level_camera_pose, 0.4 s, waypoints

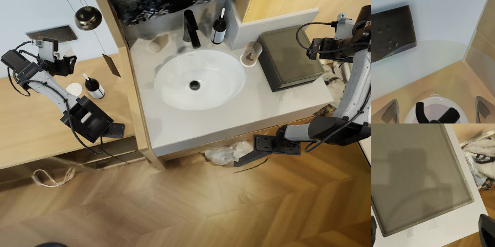R 501 659 471, 4 88 47, 100 0 -9, 98. L -465 751 509, 18 51 84, 98 -4 -19, 68. Camera 980, 1 95 30, 100 -2 0
R625665368504588547600500491098 L384688377518551584598496481068

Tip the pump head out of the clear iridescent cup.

L408672362510556582600493493028
